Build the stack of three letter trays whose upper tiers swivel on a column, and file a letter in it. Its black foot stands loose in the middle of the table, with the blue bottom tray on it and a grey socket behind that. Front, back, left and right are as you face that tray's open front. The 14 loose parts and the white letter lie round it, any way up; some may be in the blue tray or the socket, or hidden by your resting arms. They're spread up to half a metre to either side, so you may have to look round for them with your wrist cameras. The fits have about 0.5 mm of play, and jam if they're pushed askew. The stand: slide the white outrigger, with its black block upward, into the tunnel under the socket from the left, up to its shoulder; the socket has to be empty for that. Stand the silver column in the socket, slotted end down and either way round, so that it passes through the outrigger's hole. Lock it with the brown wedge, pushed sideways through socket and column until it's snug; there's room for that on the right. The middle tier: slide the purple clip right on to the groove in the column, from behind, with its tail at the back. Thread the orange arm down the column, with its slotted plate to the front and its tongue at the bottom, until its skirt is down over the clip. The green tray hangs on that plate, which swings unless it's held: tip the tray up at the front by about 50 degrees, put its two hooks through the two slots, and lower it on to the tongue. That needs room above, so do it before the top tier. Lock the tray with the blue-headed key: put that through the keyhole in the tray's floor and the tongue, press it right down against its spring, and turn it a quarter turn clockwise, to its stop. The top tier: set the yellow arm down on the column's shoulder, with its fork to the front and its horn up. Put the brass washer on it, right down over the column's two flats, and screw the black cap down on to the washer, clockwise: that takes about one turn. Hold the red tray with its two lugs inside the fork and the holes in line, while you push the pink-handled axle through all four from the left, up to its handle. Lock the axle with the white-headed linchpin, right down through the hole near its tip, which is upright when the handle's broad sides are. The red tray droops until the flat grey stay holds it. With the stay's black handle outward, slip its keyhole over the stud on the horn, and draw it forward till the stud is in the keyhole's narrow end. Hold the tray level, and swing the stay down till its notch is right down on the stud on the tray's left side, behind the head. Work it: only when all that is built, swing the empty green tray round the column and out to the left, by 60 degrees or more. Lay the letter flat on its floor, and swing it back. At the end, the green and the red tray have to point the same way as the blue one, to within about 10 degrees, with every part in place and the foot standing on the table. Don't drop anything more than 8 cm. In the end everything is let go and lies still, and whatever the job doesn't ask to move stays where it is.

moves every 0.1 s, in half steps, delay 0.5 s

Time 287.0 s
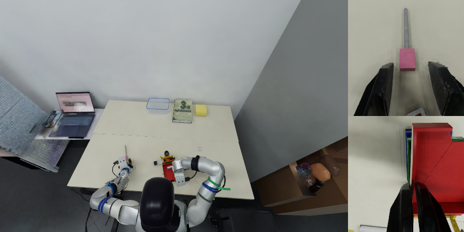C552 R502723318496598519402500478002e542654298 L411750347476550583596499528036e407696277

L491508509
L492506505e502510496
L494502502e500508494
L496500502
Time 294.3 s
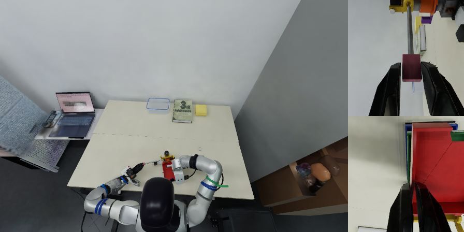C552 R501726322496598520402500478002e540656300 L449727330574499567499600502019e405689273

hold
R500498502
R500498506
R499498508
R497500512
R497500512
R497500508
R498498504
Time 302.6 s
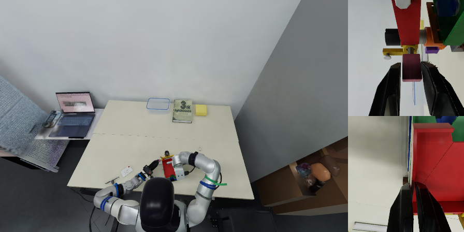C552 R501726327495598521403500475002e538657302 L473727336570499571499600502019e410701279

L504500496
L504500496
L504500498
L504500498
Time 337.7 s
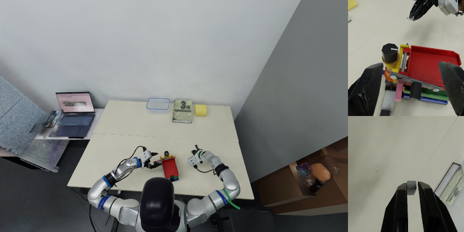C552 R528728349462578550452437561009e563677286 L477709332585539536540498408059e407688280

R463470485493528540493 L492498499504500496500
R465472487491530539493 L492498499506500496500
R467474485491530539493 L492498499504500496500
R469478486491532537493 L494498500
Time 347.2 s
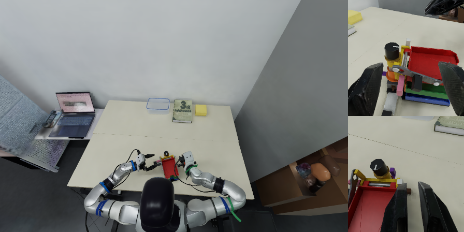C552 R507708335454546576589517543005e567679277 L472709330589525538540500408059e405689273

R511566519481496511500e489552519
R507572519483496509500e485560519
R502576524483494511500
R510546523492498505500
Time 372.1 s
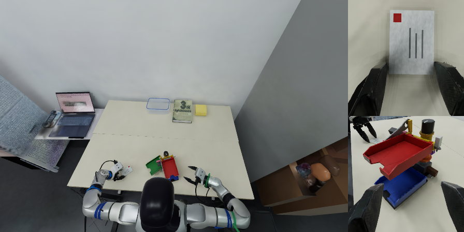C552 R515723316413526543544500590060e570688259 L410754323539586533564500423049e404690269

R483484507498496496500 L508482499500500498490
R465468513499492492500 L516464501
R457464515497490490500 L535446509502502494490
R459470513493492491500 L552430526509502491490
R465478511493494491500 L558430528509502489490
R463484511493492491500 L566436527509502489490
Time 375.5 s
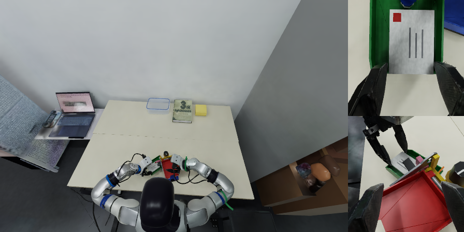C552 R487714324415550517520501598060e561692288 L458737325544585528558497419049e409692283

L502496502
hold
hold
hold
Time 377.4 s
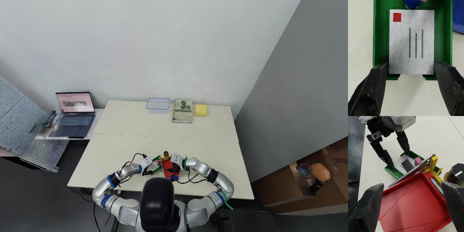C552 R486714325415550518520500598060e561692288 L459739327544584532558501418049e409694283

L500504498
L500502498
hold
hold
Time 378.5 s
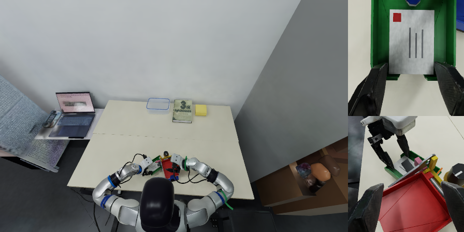C552 R486714325415550518520500598060e561692288 L459741327544584531558500418049e409694283

hold
hold
hold
hold
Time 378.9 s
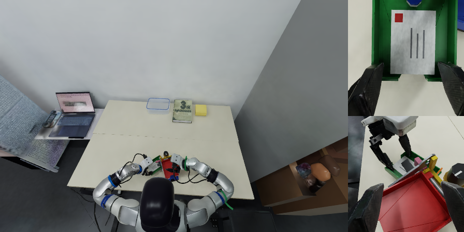C552 R486714325415550518520500598060e561692288 L458741327543585532558501418058e409694283

R524502500 L492486493
R546504497 L485470489
R562504499 L483442493506510498500
R560500499 L484426499510520499500
R540498501 L492442503510516499500
R540498503 L491458517510524501460
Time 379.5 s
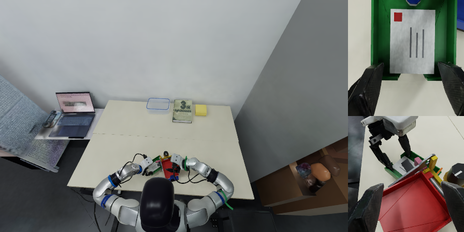C552 R487714325415550518520500598060e561691287 L458741327543585531558501418058e409694283

R544500501 L486470527508532501460
R554502502 L475484542508540505460
R548500502 L473504544502542504474
R536498501 L477524540498536506489
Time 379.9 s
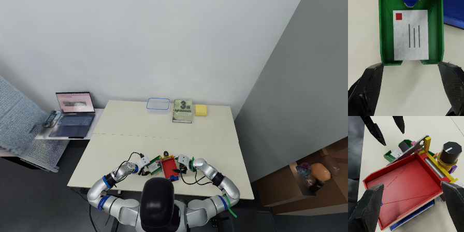C552 R497715324416550518521501598060e565689281 L455732325544584530553502415058e407687280

R526498502 L479532535498530506500
R518500501 L482530527498522506500
R516502501 L486522523500518504500
R512502501 L489514515500512502500
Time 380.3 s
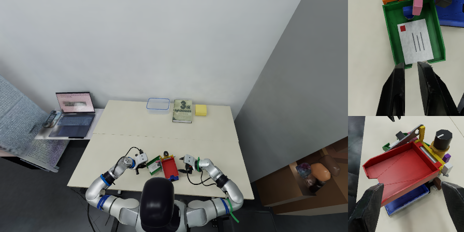C552 R505716324415550518521500598060e567687276 L454726330551583523535505406006e407684281

R510500503 L493510514502510502500
R510502501 L493508514502508502500
R514502501 L497510514502508500500
R514502501 L495510514500508500500
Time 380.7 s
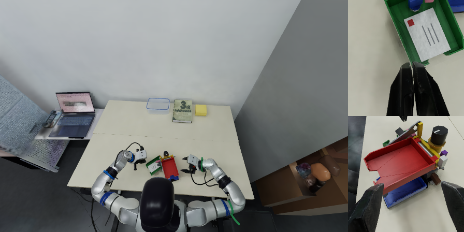C552 R509715324415549517520500598060e568686274 L451731335553584512519503402000e410688286

R514502501 L495510514500510500500
R510502501 L495506512502508502500
R508502501 L497504508
R504502500 L500500504
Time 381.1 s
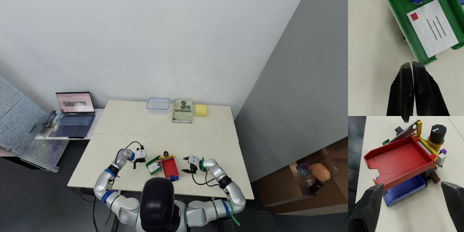C552 R510715324415549517520500598060e568685274 L450733337553584509513502401000e411689288

R504502500 L502498504
R504502500 L502496504
R504502500 L502496504
R504502500
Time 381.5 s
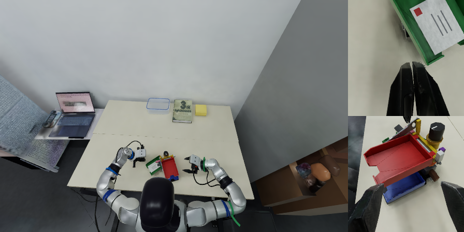C552 R511715324415549518520499598060e568685273 L449735339554584506509501400000e413691290

hold
hold
hold
hold
L510514501
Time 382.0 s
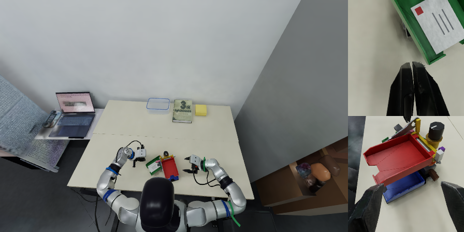C552 R512715324415549518520500598060e568685273 L449735339553584506509502400000e413691291

L520530502
L522536498
L515536491
L512520475499500488500
L515506457500502474500
L520490449503504460500
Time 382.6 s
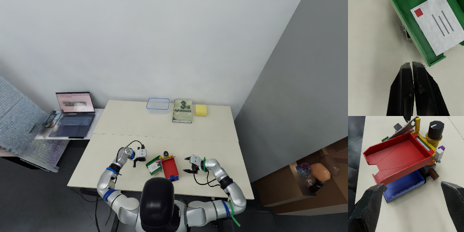C552 R512715324415549518520500598060e568685273 L450736339554584506507503400000e413692291

L526478450507506454500
L532482454508506452500
L535490459508504452500
L539494463508504452500
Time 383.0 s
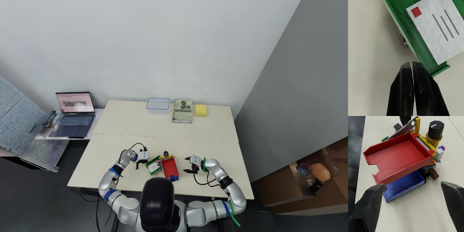C552 R512715324415549518520500598060e568685273 L453742337555583506508502400000e413694290

L537498463508504452500
L535492461506504452500
L535486459504502452500
L537484457503502456500
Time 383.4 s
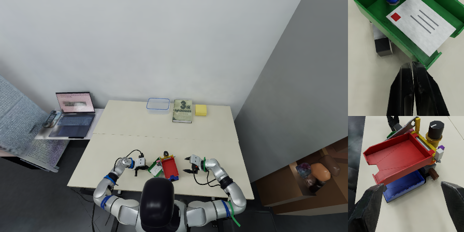C552 R512715324415549518520500598060e568685273 L456742327574567505506501400000e409697281

L539484457503504460500
L549488462502504476500
L555492468499502488500
L542498473
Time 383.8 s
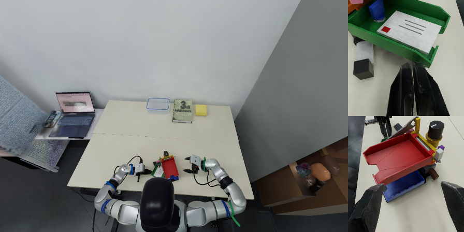C552 R512715324415549518520500598060e568685273 L462742320589545505504504400000e410703276

L538506475494502502500
L536506479494502502500
L532506480494504502500e507512492
L529504482e506514494
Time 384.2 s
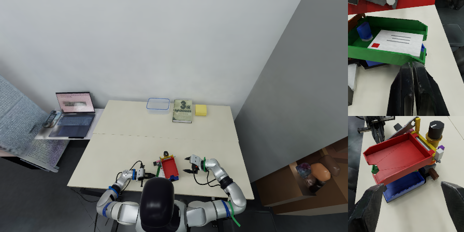C552 R512715324415549518520500598060e568685273 L470740314596526505503506400000e411708272

L525502486
L523502486
L519502487
L517502487
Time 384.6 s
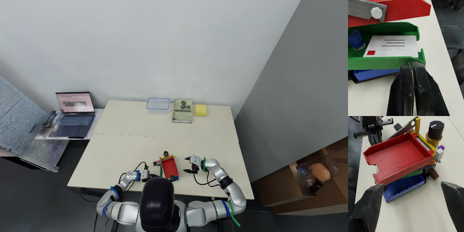C552 R512715324415549518520500598060e568685273 L476739312596527504503506400000e412709272

L519502485
L521502486
L523502484
L519502485
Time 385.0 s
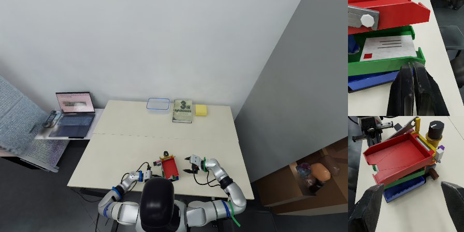C552 R512715324415549518520500598060e568685273 L479739312596527504502505400000e413710272

L513504487
L507504486
L505502488
L505502488
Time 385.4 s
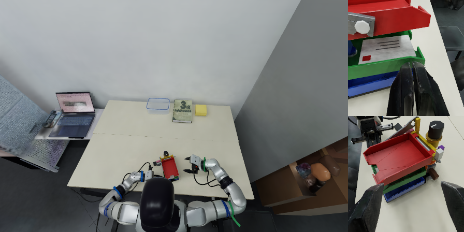C552 R512715324415549518520500598060e568685273 L482739311596528504502505400000e413711272

L505502488
L503502490
L503502492
L500500496
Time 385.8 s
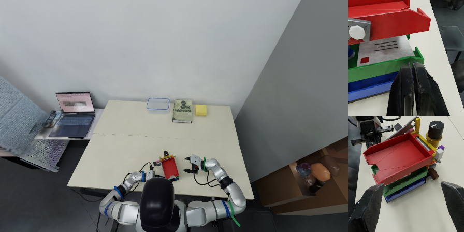C552 R512715324415549518520500598060e568685273 L483739311596527503502505400000e414711272

hold
hold
hold
R516500499 L482496501
R530498498500498498500 L464494501
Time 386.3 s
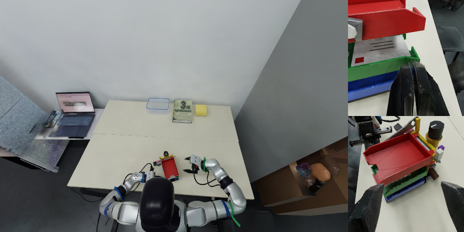C552 R512715324415549518520500598060e568685273 L484740310596527502501504400000e414712272

R536496501502498498510 L440482497
R532494500502498500510 L428472495
R526496500502500500506 L438472493
R522496502 L440466491504500498540
R518496501 L437464487504500498540
R518498501 L431464485506500498540
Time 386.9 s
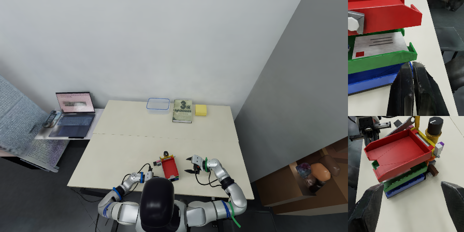C552 R515716324415550517520500598062e569684272 L480739309596528502502503400000e412710271

R512498501 L458472493506500496539
R510498501 L462478497506498498526
R508498501 L464480495504498498512
R508498501 L458482495
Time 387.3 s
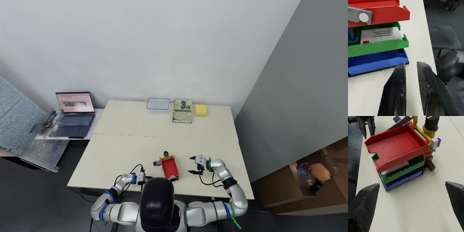C552 R520715324415550517519499598070e569683271 L469735306596528502501502400020e408703267

R508498501 L466482497
R506498500502500500500 L472486498
R506498500 L476490498
R506498500 L478492500
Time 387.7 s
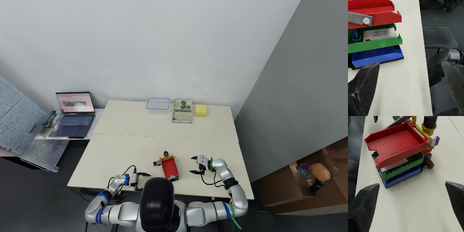C552 R522715324415550517519499598070e569683270 L461731303596527501501503400068e405697263

R506498500 L478492500
R506498500 L478494500
R506498500 L478494500
R506498500 L484496501
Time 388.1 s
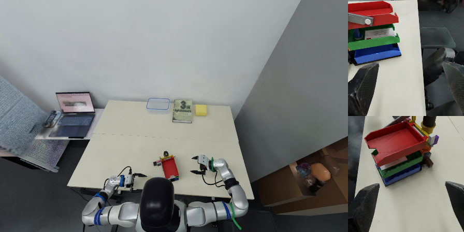C552 R523715324415550517519498598070e569683270 L456729301597526502501503400069e404694262

L488498503
L492498503
L492500503
L494500504
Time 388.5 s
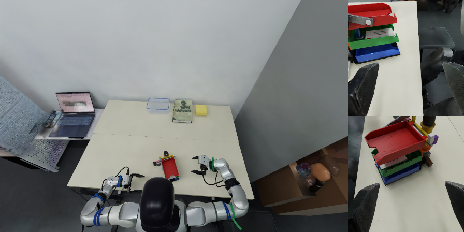C552 R524715323415550518519498598070e569683270 L453727301597525502501504400069e404692261

L494502504
L496502504
L496502502
hold
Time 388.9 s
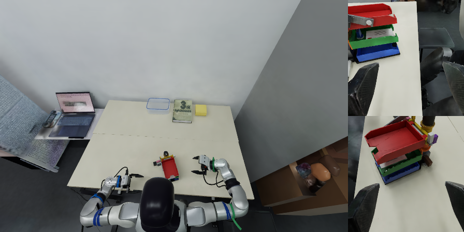C552 R524715323415550518519498598070e569683270 L452727300597525502501504400069e404692261

hold
hold
hold
hold
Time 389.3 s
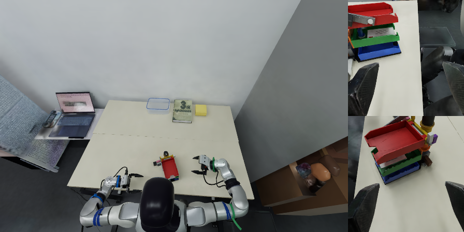C552 R524715324415550518519498598070e569682270 L452727301596526503502504400069e404692261

hold
hold
hold
hold
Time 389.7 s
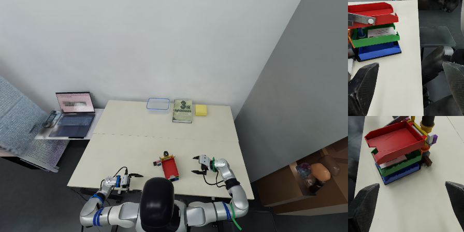C552 R524715324415550518519498598070e569682270 L451727301596526503502505400069e404692261

hold
hold
hold
hold
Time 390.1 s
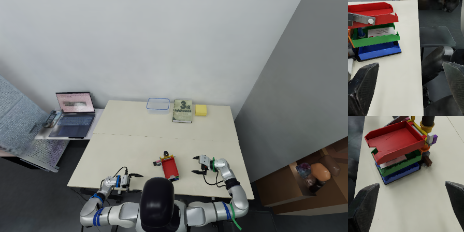C552 R524715324415550518519498598070e569682270 L451727301596526503502505400069e404692261

hold
hold
hold
hold
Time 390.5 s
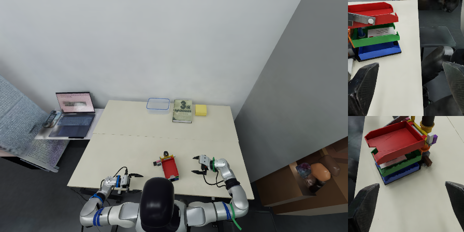C552 R524715324415550518519498598070e569682270 L451727301596526503502505400069e404692261

done
